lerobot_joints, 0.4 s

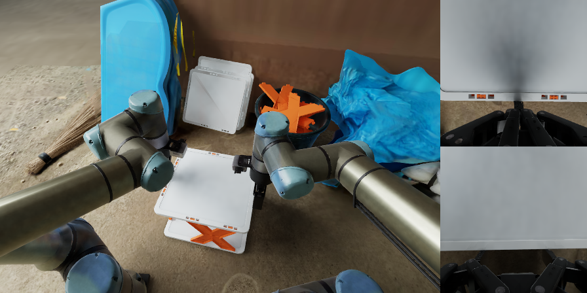R joints 105 -109 129 -110 -90 116, 279 -96 175, 0 0 -100, 99 -17 0, 88. L joints 51 -112 128 -107 -89 -119, 334 215 190, 1 1 -100, -99 17 0, 0. Camera -126 4 853, 67 4 -74, 6 -100 0
{"right_j1.pos": 105.1, "right_j2.pos": -109.1, "right_j3.pos": 128.9, "right_j4.pos": -109.6, "right_j5.pos": -90.2, "right_j6.pos": 115.7, "right_grip.pos": 100, "left_j1.pos": 50.6, "left_j2.pos": -111.6, "left_j3.pos": 128.3, "left_j4.pos": -107.4, "left_j5.pos": -89.2, "left_j6.pos": -118.7, "left_grip.pos": 0}

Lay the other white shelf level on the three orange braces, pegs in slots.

{"right_j1.pos": 102.5, "right_j2.pos": -112.6, "right_j3.pos": 127.1, "right_j4.pos": -104.5, "right_j5.pos": -90.2, "right_j6.pos": 113.1, "right_grip.pos": 100, "left_j1.pos": 53.4, "left_j2.pos": -112.8, "left_j3.pos": 125.1, "left_j4.pos": -102.9, "left_j5.pos": -89.4, "left_j6.pos": -116.0, "left_grip.pos": 46}
